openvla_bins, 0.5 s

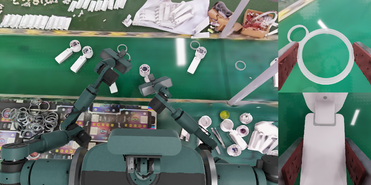R 57 -54 1247, -20 -20 96, 93 -35 13, 36. L -78 -189 1252, 34 -29 90, 79 60 -11, 55. Camera 1197, 0 -36 -93

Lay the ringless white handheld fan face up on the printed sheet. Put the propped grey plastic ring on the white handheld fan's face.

117 146 121 128 118 98 59 125 149 120 127 134 135 130
